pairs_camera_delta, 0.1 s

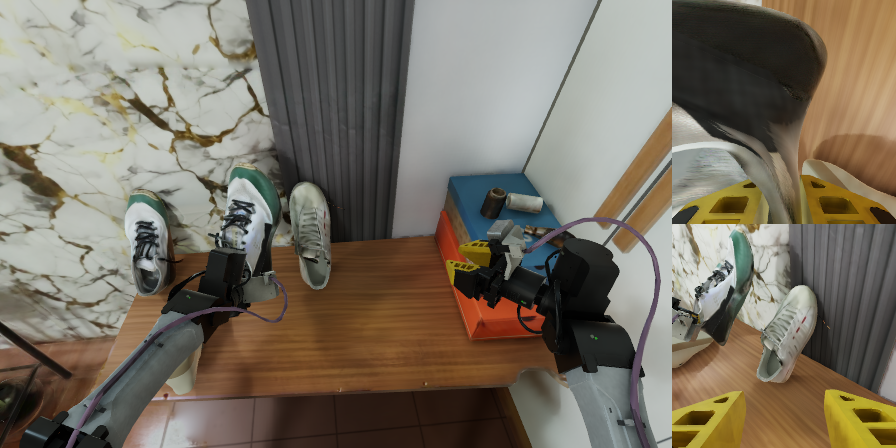R 218 61 609, -72 -35 60, 68 -53 51, 41. L -230 143 801, -10 -2 100, 17 98 3, 15. Camera 872, -2 -69 -72

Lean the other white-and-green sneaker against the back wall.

R: position x=+0 y=+0 z=+0 grip=+1 | L: position x=-18 y=+10 z=+20 rotation rx=+1.5 ry=-2.3 rz=-1.1 grip=-15
